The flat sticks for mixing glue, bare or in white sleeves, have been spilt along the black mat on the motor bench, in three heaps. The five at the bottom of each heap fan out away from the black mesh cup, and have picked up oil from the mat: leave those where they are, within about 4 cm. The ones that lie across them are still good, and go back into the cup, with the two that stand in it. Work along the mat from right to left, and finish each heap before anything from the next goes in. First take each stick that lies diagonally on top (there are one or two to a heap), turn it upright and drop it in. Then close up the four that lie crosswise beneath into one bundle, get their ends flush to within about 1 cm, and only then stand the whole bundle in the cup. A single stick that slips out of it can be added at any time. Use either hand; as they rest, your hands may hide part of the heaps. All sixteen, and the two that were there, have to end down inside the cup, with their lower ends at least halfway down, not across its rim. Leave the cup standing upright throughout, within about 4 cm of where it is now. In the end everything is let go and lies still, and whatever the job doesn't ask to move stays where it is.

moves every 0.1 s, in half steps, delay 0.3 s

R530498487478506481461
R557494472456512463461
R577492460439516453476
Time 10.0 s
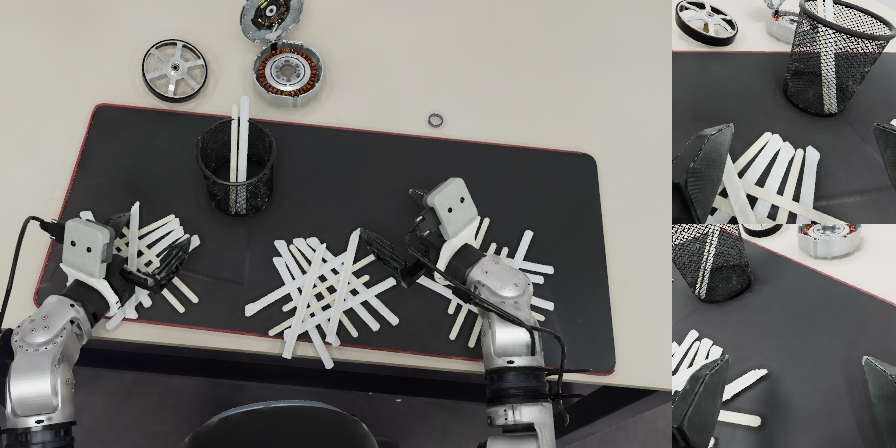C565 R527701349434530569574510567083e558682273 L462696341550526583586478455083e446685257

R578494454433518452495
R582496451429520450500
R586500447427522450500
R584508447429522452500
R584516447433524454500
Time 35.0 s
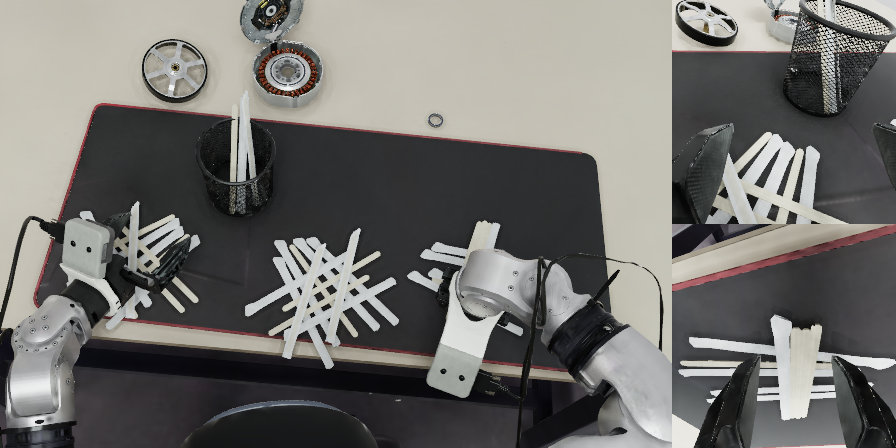C565 R550707320507598517406501533047e575651279 L462696341550526583586478455083e446685257

R496496504
R496496504
R498498502
hold
hold
R500504502500498500496
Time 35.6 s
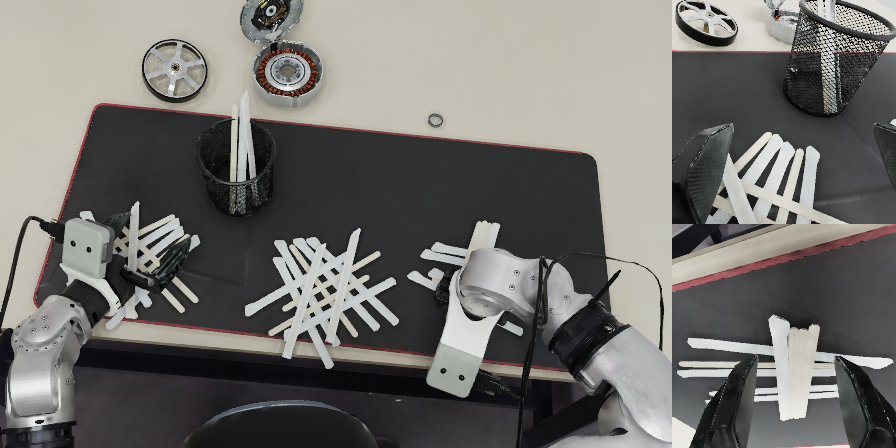C565 R550707320506598517406500534047e575651279 L462696341550526583586478455083e446685257

R500510502
R502516502
R502520500
R504522498
R504520498498496498500
R504516498
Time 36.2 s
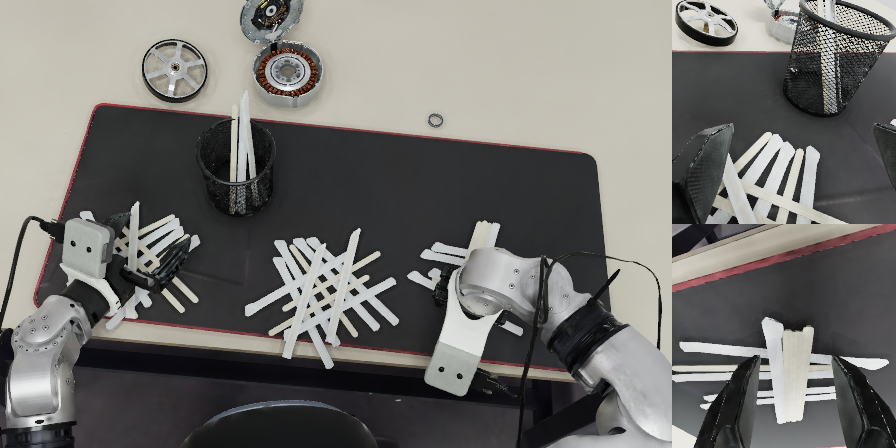C565 R549708321504598517406498534044e575652280 L462696341550526583586478455083e446685257

R502514498
R502514498
R502514496
R502514496
R500514498
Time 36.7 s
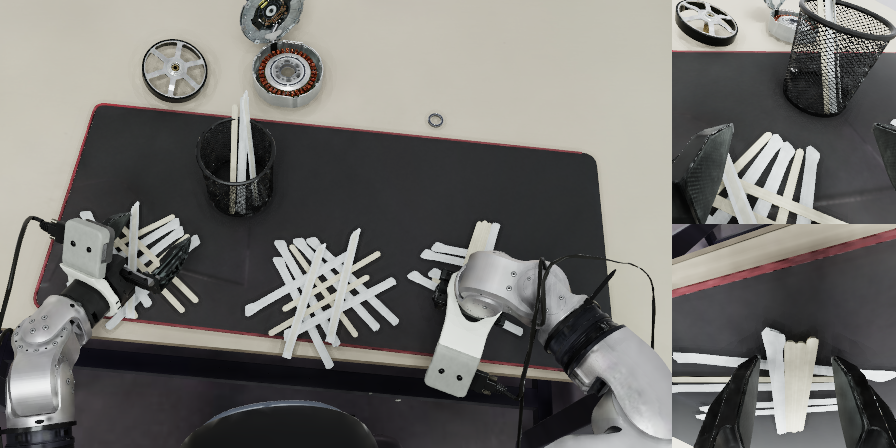C565 R550711321504598517406498533044e574653280 L462696341550526583586478455083e446685257

R500500500500500500500
R500500500
hold
hold
R500502500500500498495
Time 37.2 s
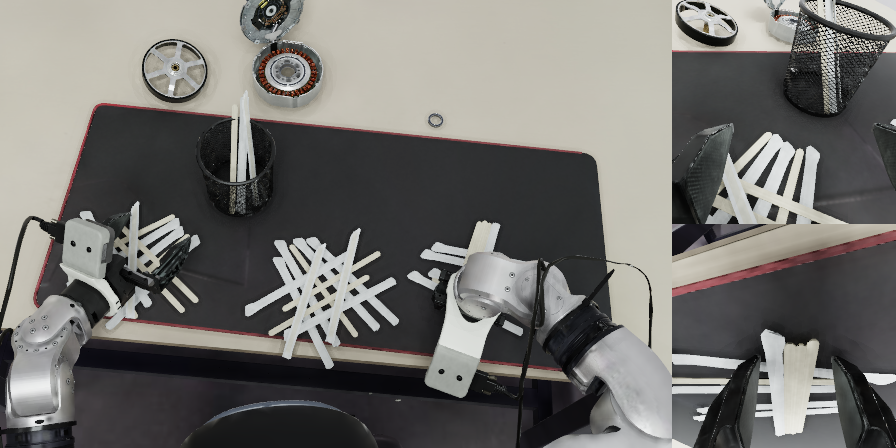C565 R550711321504598518405498533044e574654280 L462696341550526583586478455083e446685257

R500502500500500498495
R500502498500498500493
R498502498500498500493
R500502498500498498493
R500502498500500498493
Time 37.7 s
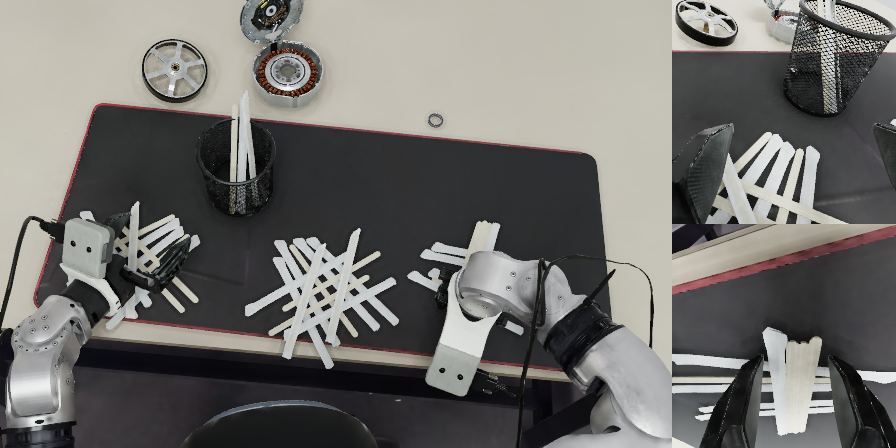C565 R550711322504598518406498533038e574653280 L462696341550526583586478455083e446685257

R500502498500500500493
R500502498500500500493
R500502498500500500493
R502502498498500500495
R502502498498500500495
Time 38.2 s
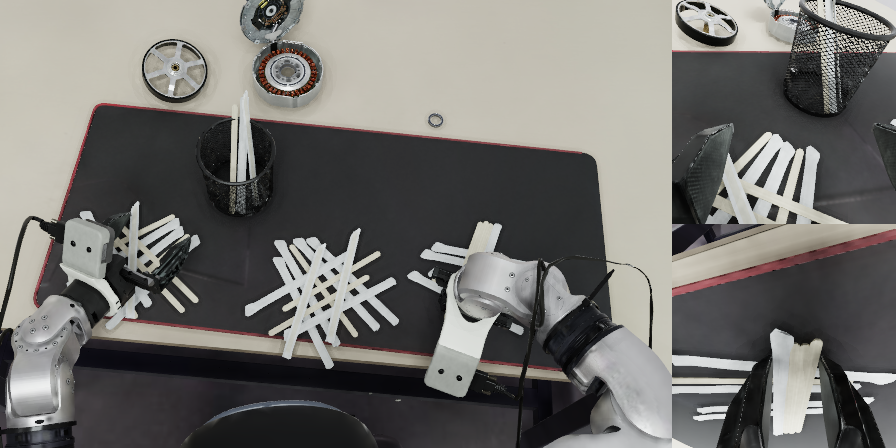C565 R550711321504598518405498533026e574653280 L462696341550526583586478455083e446685257

R502502498498500500495
R502492500500500500506
R502484500
R502464500
R496444502
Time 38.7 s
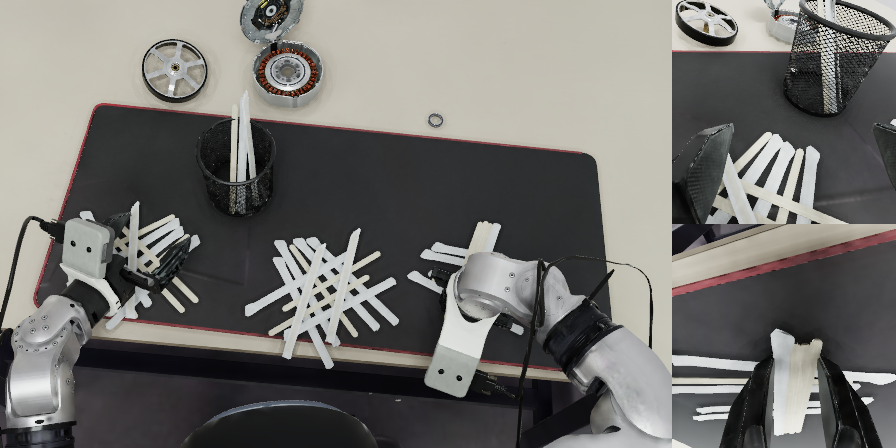C565 R550711321504598518405498532026e574653280 L462696341550526583586478455083e446685257

R496456504
R494478501
R498492502
R498492504
R498492504
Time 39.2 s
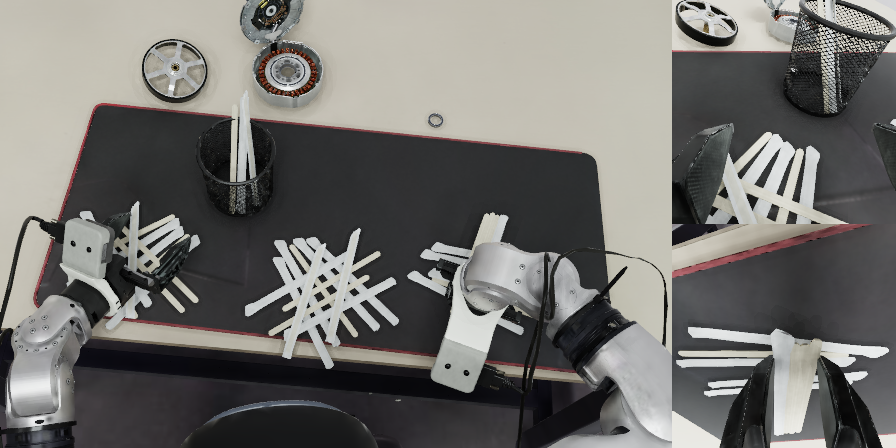C565 R550705321505598518405499532026e575650279 L462696341550526583586478455083e446685257

R500492504
R500494504
R500496502
hold
hold
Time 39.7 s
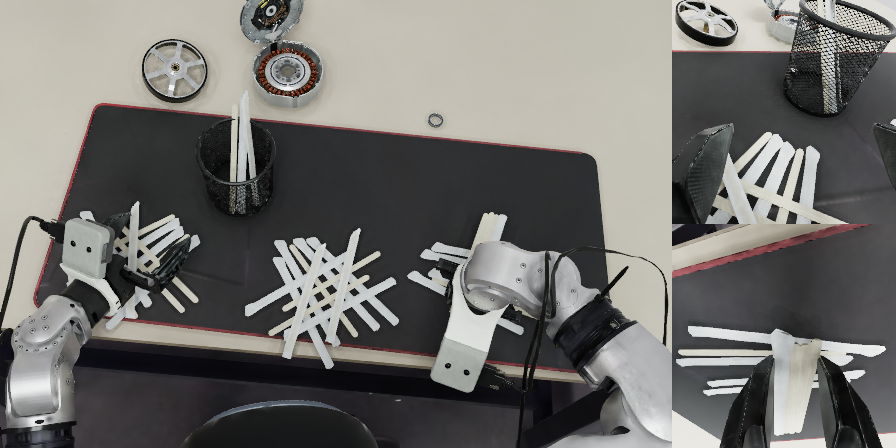C565 R550704321504598518405498532026e575650280 L462696341550526583586478455083e446685257

hold
R478476520496524520500
R454450537492548539500
R440436550488564553500
R436434549486568557500
R436434549485568559500
R436432551485568559500
